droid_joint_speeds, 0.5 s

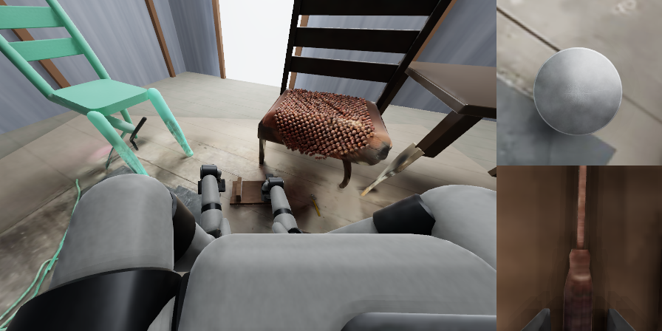R joints 11 -26 2 -79 -31 56 -3, 514 -58 -42, 34 1 -94, 3 -100 0, 26. L joints 4 -8 12 -96 -24 71 -16, 526 246 18, 34 5 -94, 14 -99 0, 88. Torso joints 46. Base. Camera 61 60 683, 70 0 -72, 0 -100 0

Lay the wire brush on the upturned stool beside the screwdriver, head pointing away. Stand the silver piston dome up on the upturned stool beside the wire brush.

[-0.08, 0.04, -0.18, -0.43, -0.01, 0.59, -0.11, 0.68, 0.00, 0.00, 0.00, 0.00, 0.00, 0.00, 0.00, 0.02, 0.000, 0.000, 0.000, 0.002]
